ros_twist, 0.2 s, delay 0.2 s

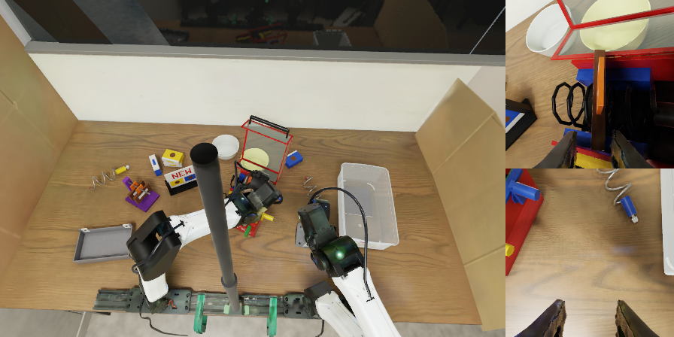R 189 -212 221, 57 -3 -82, -6 -100 0, 33. L 353 -12 151, 78 14 -61, -18 -88 -43, 24. Camera -112 -36 1008, 54 0 -84, 3 -100 2

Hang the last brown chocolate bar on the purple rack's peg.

right_twist: {linear: {x: 0.000, y: 0.000, z: 0.000}, angular: {x: 0.00, y: 0.00, z: 0.00}}
right_gripper: {position: 0.034}
left_twist: {linear: {x: 0.020, y: 0.003, z: -0.016}, angular: {x: -0.02, y: 0.01, z: -0.01}}
left_gripper: {position: 0.024}
